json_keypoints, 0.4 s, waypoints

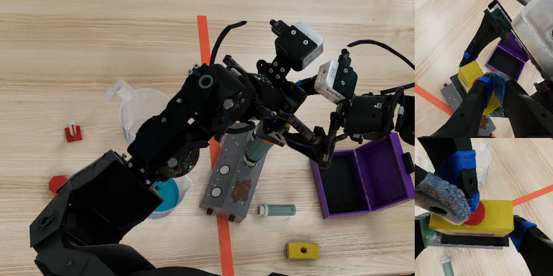R 313 -59 205, 32 75 -58, 91 -41 -2, 66. L 310 -65 259, 30 -74 -60, -81 -53 25, 0. Camera 1 202 865, 37 -20 -91, -8 -98 18
{"right": {"points": [274.4, -148.6, 274.2, 274.1, -41.2, 205.6, 352.6, -76.2, 204.3]}, "left": {"points": [273.8, 24.4, 331.3, 301.6, -70.0, 261.9, 317.9, -59.5, 257.0]}}

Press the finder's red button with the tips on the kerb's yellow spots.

{"right": {"points": [274.6, -148.8, 274.3, 293.0, -49.8, 205.2, 334.3, -68.3, 204.6]}, "left": {"points": [274.1, 24.4, 320.3, 301.9, -69.6, 250.4, 318.1, -59.1, 245.5]}}
